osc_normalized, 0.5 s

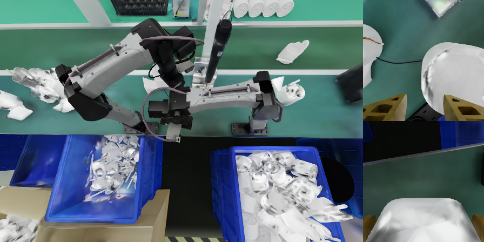R -1 97 116, -2 8 -100, 14 99 8, 88. L 151 102 227, 12 -10 -99, -74 -67 -3, 33. Camera -154 53 692, 28 3 -96, 2 -100 -3

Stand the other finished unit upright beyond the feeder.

[-0.078, -0.362, 0.010, -0.054, -0.034, -0.265, -0.48, -0.034, 0.374, 0.011, -0.128, -0.123, 0.225, 0.27]
